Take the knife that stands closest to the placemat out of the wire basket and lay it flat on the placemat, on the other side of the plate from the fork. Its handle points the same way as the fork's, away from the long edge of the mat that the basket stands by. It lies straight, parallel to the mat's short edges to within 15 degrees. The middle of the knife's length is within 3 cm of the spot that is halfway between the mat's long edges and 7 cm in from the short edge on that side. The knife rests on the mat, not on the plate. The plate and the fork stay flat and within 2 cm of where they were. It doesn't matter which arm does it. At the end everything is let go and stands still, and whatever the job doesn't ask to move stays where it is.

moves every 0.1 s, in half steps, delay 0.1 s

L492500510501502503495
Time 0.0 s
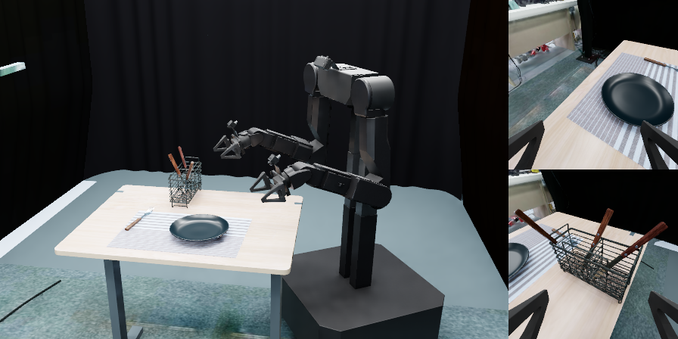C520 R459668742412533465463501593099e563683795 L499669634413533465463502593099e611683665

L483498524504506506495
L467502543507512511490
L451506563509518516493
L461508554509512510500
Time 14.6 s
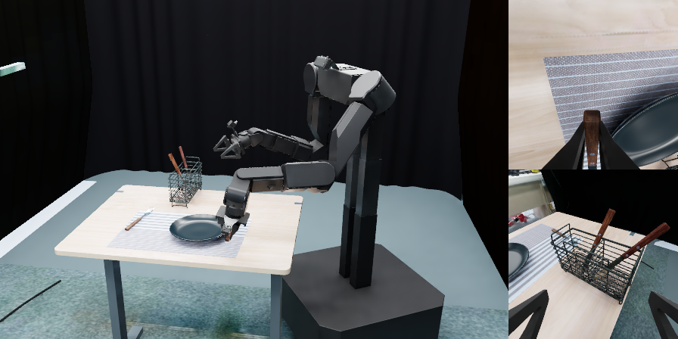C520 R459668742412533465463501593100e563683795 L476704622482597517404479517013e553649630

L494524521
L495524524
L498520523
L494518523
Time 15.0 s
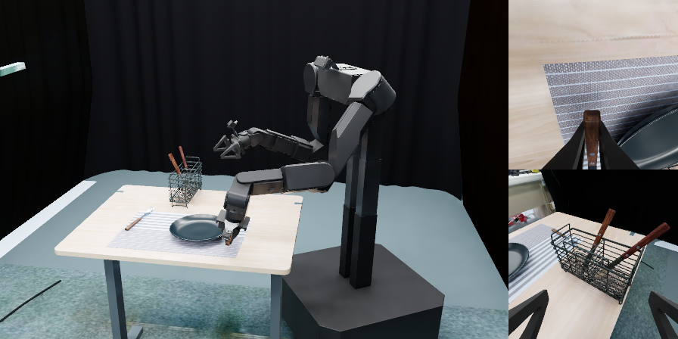C520 R459668742412533465463501593100e563683795 L476707622482597518404479517013e553650631

L488518521
L485514524
L487510523
L484502520
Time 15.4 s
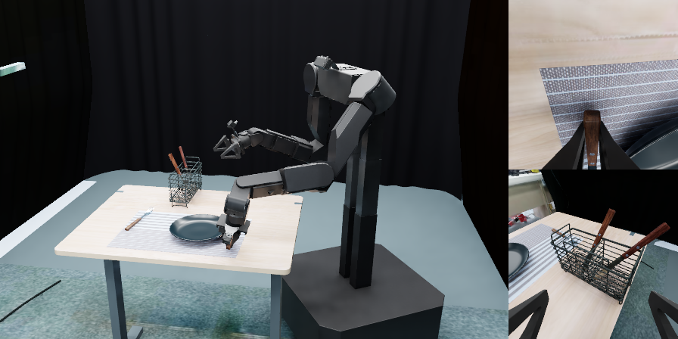C520 R459668742412533465463501593100e563683795 L476711623483597518403480516013e552650633

L485500518
L488500521
L490500522
L490500522
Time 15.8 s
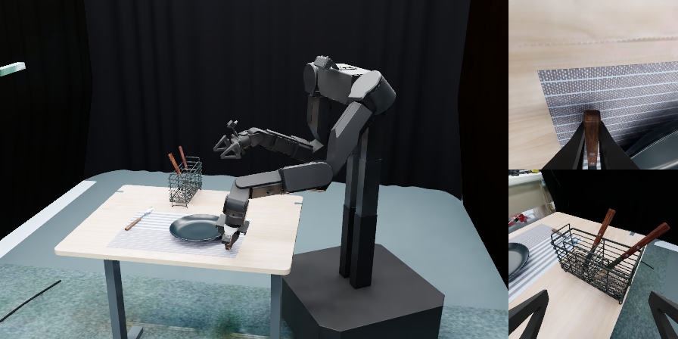C520 R459668742412533465463501593100e563683795 L476711623483597518403480516013e552650633

L490500522
L492500516
L495500507
hold
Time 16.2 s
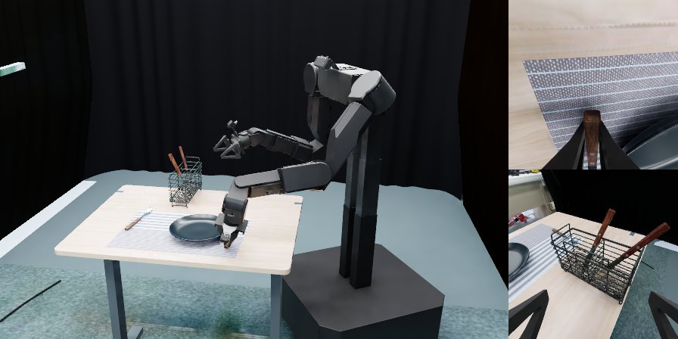C520 R459668742412533465463501593100e563683795 L474711625482597519404479516013e551650634

hold
hold
L499500502500498500514
L499500502500498500511
L499500502500500500510
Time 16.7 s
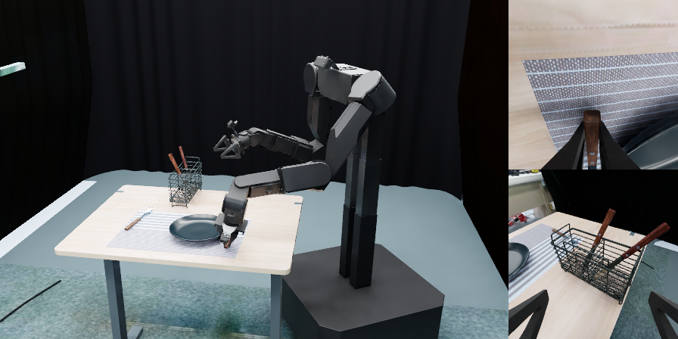C520 R459668742412533465463501593100e563683795 L474711625482596519404479516017e551650634

hold
L503502497
L503502497
L504492495
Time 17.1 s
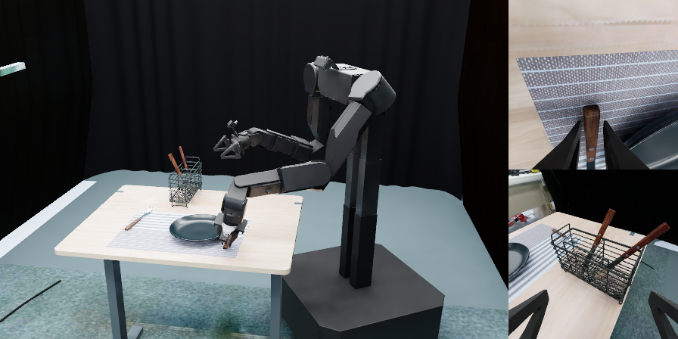C520 R459668742412533465463501593100e563683795 L474711625482596520404479516022e551650634

L507484494
L506462485
L505444481
L516430461493500508500
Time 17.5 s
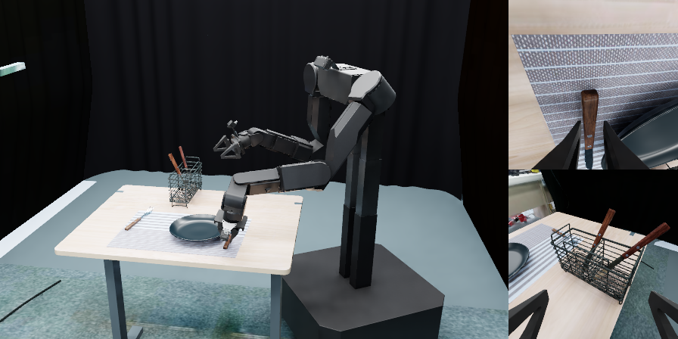C520 R459668742412533465463501593100e563683795 L474708629483596524403479515022e551650633

L526424452491500512500
L534420453491502518517
L540426461494502521517
L534440472495502519540
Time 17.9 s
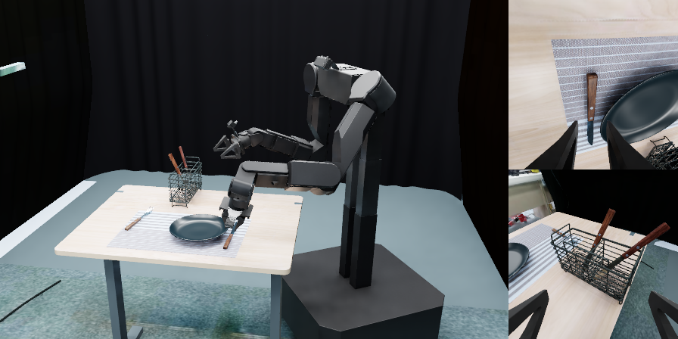C520 R459668742412533465463501593100e563683795 L479694624476594523405472515033e558649626

L524452475496500516533e549490460
L512468485498500510521e528486470
L512482474492500504505
L506492483493500502500
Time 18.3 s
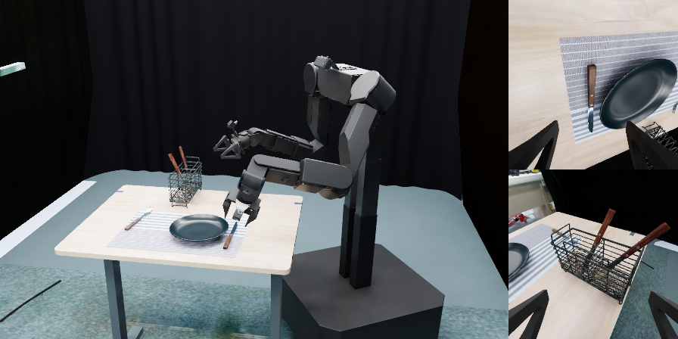C520 R459668742412533465463501593100e563683795 L482687622468592524408464514069e566649621

L505494487
L504494489
L506496489
L507498488
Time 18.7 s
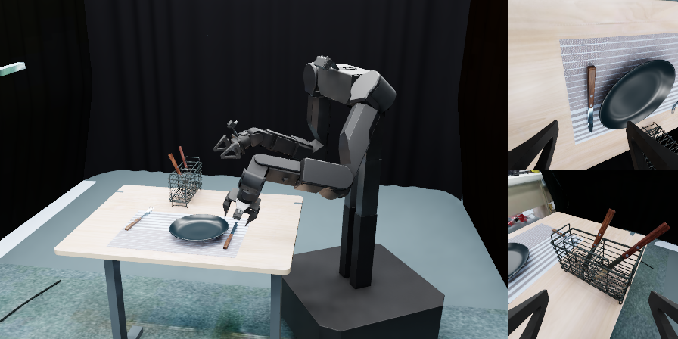C520 R459668742412533465463501593100e563683795 L482687622468592523408464515069e566649621

L506500489
L505502493
hold
hold
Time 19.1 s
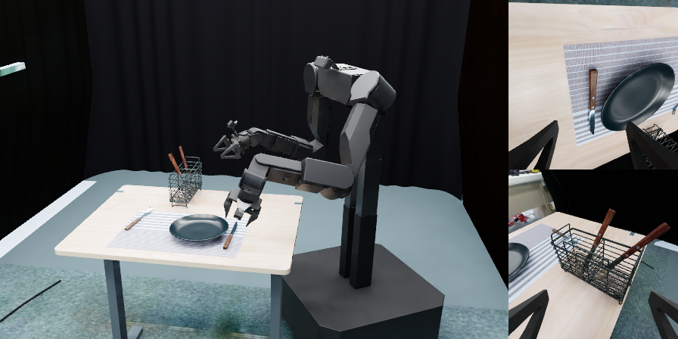C520 R459668742412533465463501593100e563683795 L483687620468592522408464515069e567649620

hold
hold
hold
hold
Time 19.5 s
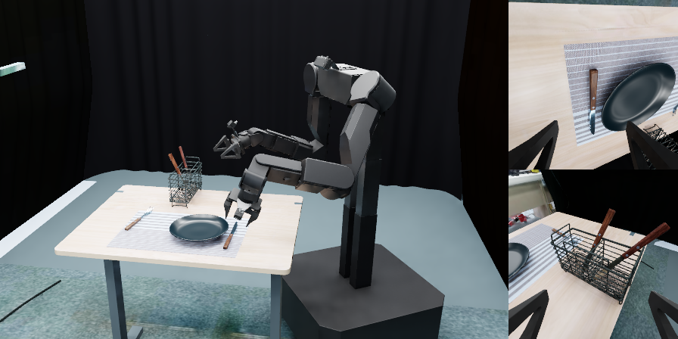C520 R459668742412533465463501593100e563683795 L483687620468592522408464515069e567649620

hold
hold
hold
hold
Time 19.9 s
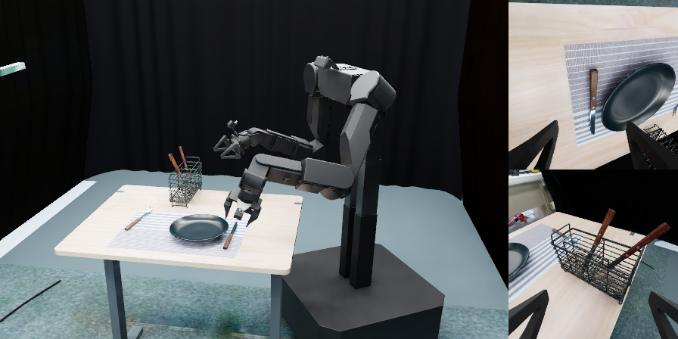C520 R459668742412533465463501593100e563683795 L483687620468592522408464515069e567649620

hold
hold
hold
hold
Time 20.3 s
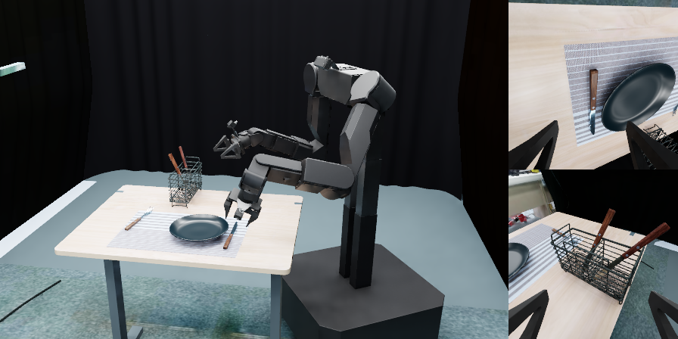C520 R459668742412533465463501593100e563683795 L483687620468592522408464515069e567649620

done
